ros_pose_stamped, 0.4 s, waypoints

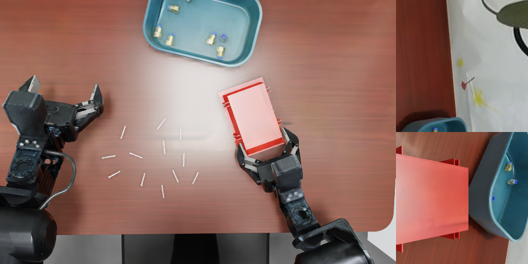R 233 -151 48, 74 26 -62, 34 -94 1, 92. L 357 232 162, 80 -11 -59, -15 -99 -2, 107. Camera 301 -6 855, -7 -1 -100, -1 -100 1
right_pose: {position: {x: 0.2333, y: -0.1506, z: 0.0482}, orientation: {x: -0.887, y: -0.154, z: -0.430, w: 0.072}}
right_gripper: {position: 0.0920}
left_pose: {position: {x: 0.3573, y: 0.2321, z: 0.1616}, orientation: {x: 0.888, y: -0.070, z: 0.454, w: 0.024}}
left_gripper: {position: 0.1066}

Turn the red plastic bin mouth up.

right_pose: {position: {x: 0.2335, y: -0.1498, z: 0.0603}, orientation: {x: -0.888, y: -0.155, z: -0.427, w: 0.073}}
right_gripper: {position: 0.0517}
